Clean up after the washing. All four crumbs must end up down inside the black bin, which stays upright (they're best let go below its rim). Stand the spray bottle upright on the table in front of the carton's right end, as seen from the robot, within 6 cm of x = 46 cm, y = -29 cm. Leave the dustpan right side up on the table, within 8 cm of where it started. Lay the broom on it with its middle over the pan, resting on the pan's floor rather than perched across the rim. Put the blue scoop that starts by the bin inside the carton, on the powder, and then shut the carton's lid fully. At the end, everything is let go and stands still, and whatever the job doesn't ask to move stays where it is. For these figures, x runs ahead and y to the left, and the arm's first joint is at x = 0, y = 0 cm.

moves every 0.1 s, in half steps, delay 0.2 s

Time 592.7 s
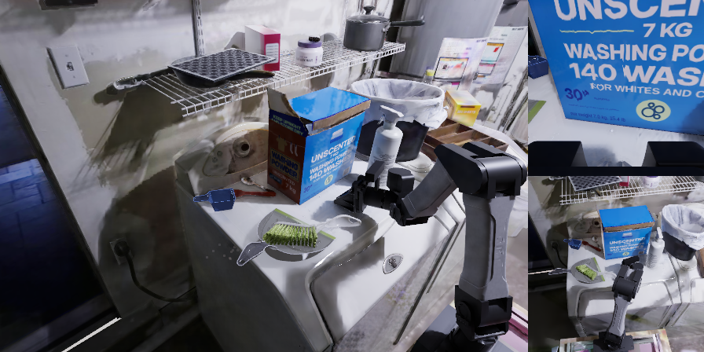C535 R559653435421519558560505580016

R474476513517492504500
R476476512516492504500
R478476512516492504500
R482476509513494503500
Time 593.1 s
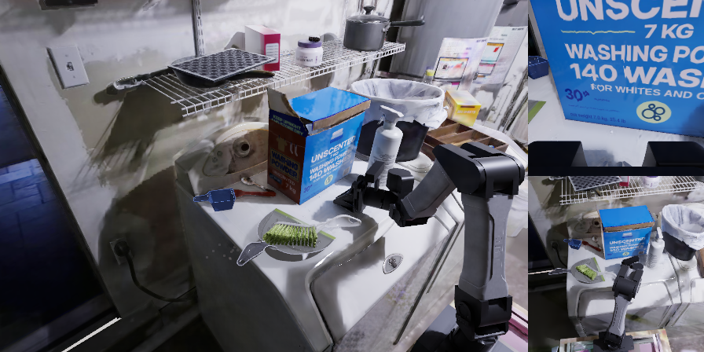C535 R558653436420517558559503581016

R487476507511494503500
R489476507509496504500
R496476507509496502500
R500478508509500502500
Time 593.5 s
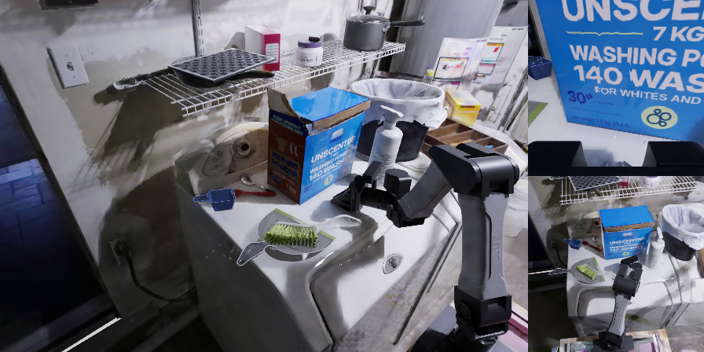C535 R555653436419516556557503582016

R502480508509500502500
R504482507507500502500
R503486505
R503490503
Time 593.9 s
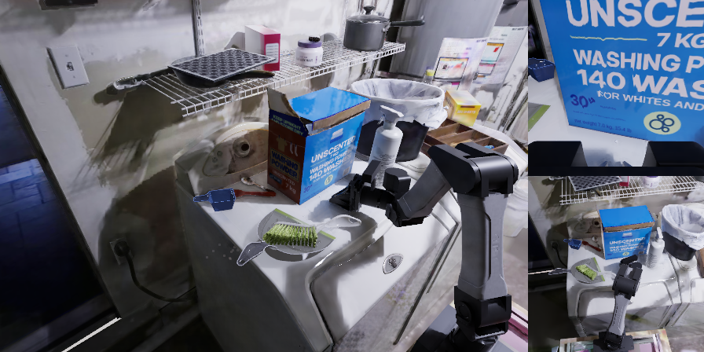C535 R555651436418514555556501583016

R502494501
R502496501
R502496501
hold
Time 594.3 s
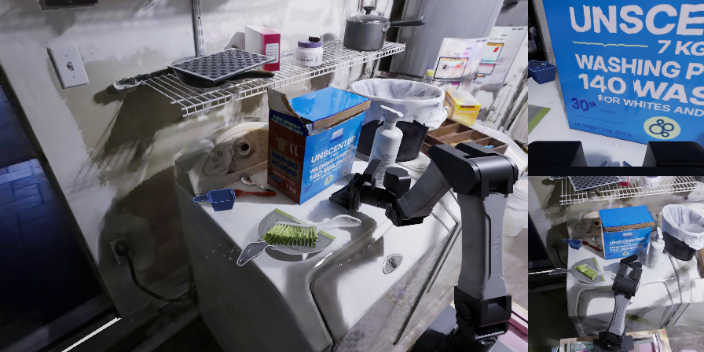C535 R555650436417513555556501583016

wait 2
R487500512
R474502519
R474504519
R473520515
R474536511491504496500
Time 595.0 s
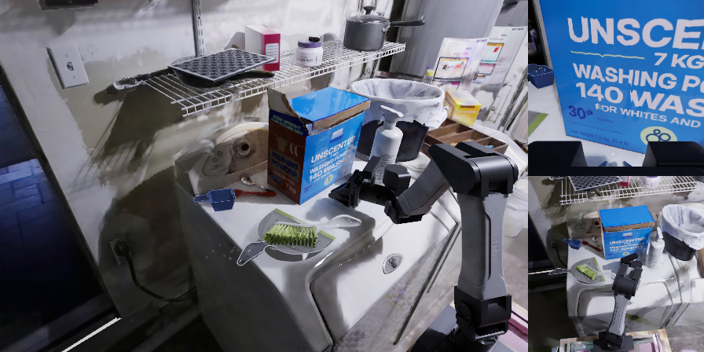C535 R553646439417509555555498584016

R479540514489506497500
R481538515491508496500
R488538511489508497500
R492544508488508495500
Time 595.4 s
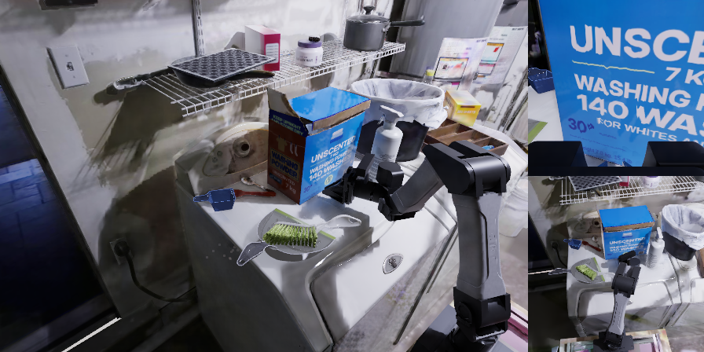C535 R549646441416508553553497585016

R494548508488508495500
R492550508488506495500
R493550506489506497500
R497544503489506497500
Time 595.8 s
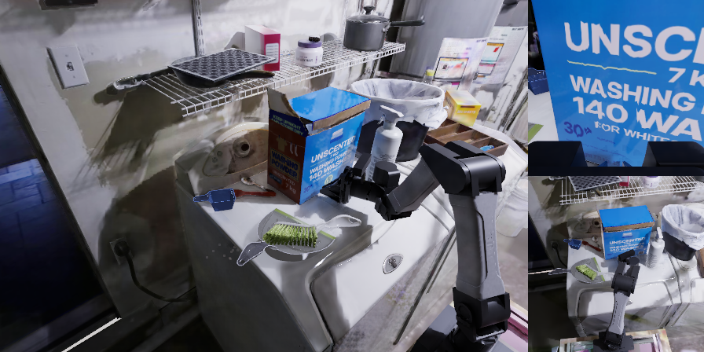C535 R547648442416509554554497584016

R499538502491506496500
R499530502493506496500
R499530502493506496500
R499530502493506496500
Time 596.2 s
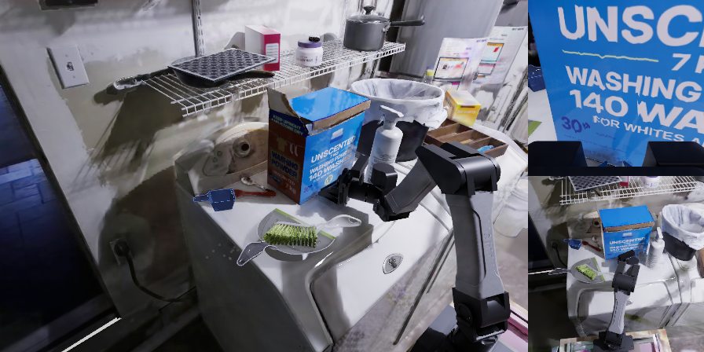C535 R547649442416510554554498584016

R499530502493506496500
R500528500493506496500
R502522499493504498500
R502514499
R502508499
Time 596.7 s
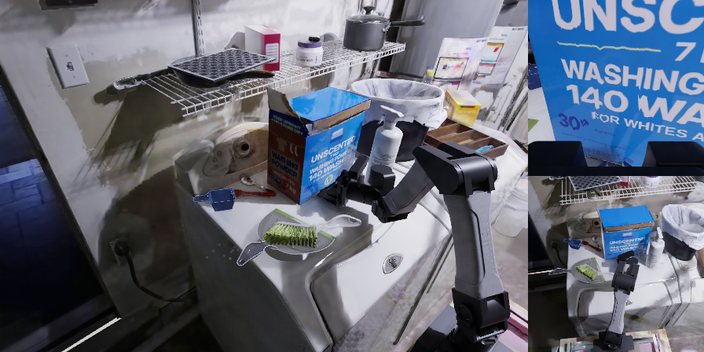C535 R546652443418512555556500583016

R502506499
hold
hold
hold
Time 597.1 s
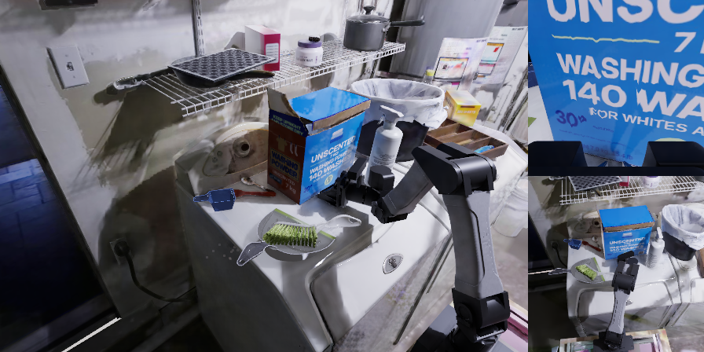C535 R547653443418512556556500583016

R502502499500500500483
R501502498500500500483
R501504498500500500495
hold
hold
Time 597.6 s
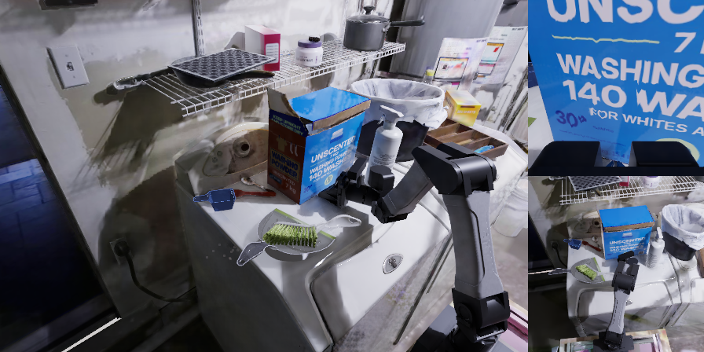C535 R547653443418512556556500583002

hold
hold
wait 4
R510456483
R517410469
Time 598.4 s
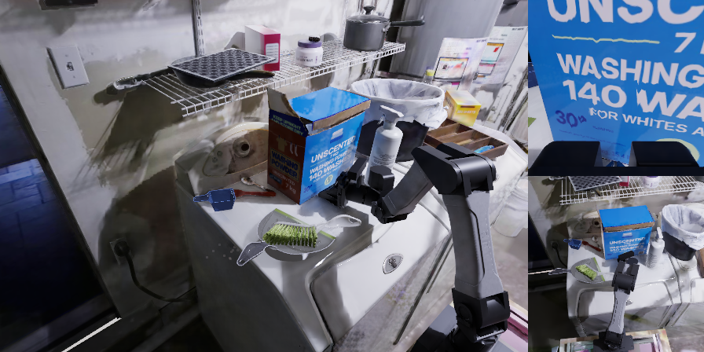C535 R546653443418512556556500583002

R533370458498508499498
R543330466502516499498
R537360484506516500498
R548378487502524499498
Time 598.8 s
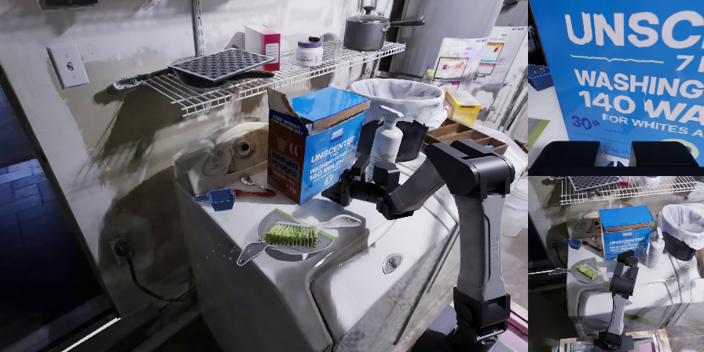C535 R550636437419512558558500581002

R559402481491530496498
R574390475486538495498
R580358473491542498498
R588350481496546499498
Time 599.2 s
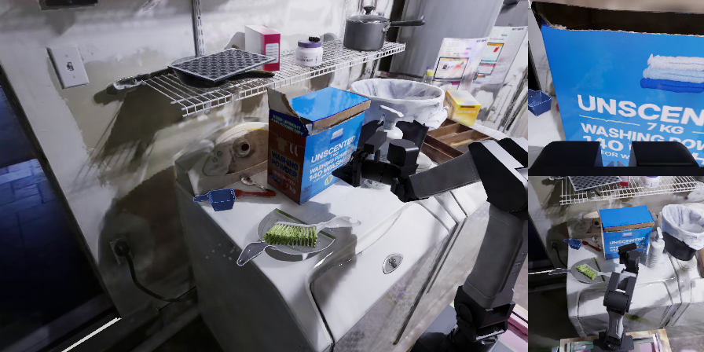C535 R556623436426514566566500575002

R595352490494550500498
R608366501494554500498
R619380506492556500498
R616406509492552500498
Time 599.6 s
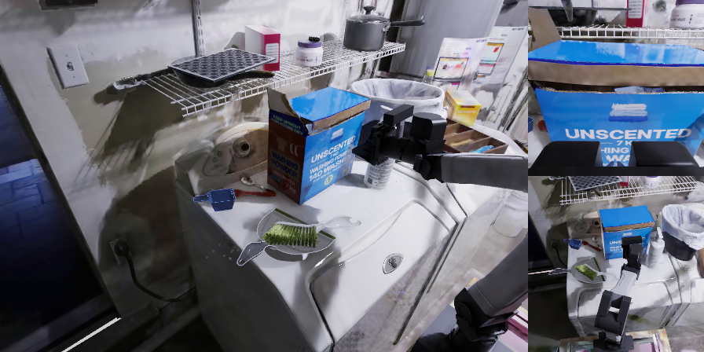C535 R568601435442514580581499558002

R606424510492548500498
R595434506494544502498
R566446499499532502498
R566444508503530503498
